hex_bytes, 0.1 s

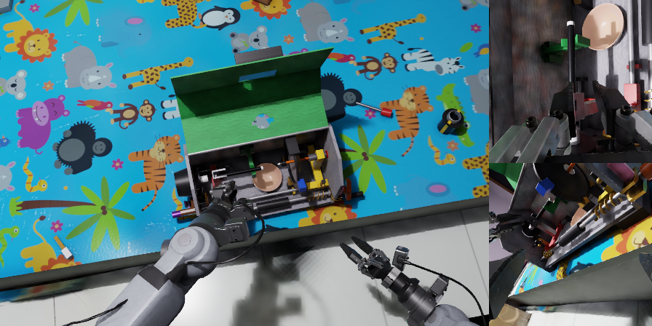R 249 1297 291, -73 10 67, 44 82 36, 100. L -28 1217 401, 20 71 68, 20 65 -74, 18. Camera 1605, 0 93 36, 100 0 0

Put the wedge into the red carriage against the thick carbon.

8008008008008008000107B089078E8637E3757998
